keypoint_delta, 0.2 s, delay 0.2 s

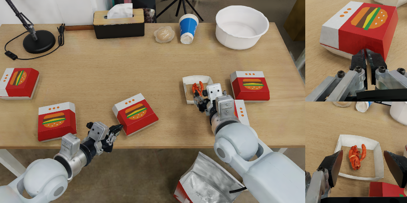R 180 652 512, -5 44 90, 98 -16 14, 61. L -112 705 397, 50 44 74, 83 0 -56, 2. Camera 761, -1 82 58, 100 1 0

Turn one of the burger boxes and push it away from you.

R501499499504500501495501500 L543500518530500471542500472
